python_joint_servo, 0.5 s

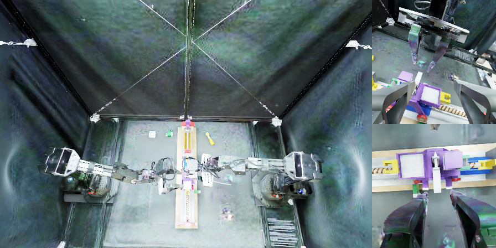R joints -8 -6 24 8 44 -11, 34 -63 175, -4 43 -90, 100 0 -5, 29. L joints -3 -12 46 -25 -18 3, 1 25 207, 6 -94 -33, -94 -16 30, 59. Camera -208 17 1216, 45 -1 -89, 2 -100 2
right.servo_j([-0.147, -0.105, 0.418, 0.144, 0.773, -0.197])
right.gripper.move(0.029)
left.servo_j([-0.061, -0.214, 0.808, -0.429, -0.306, 0.053])
left.gripper.move(0.059)

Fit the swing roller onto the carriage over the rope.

right.servo_j([-0.147, -0.104, 0.417, 0.144, 0.773, -0.197])
right.gripper.move(0.030)
left.servo_j([0.121, -0.221, 0.753, -0.317, -0.028, 0.357])
left.gripper.move(0.060)
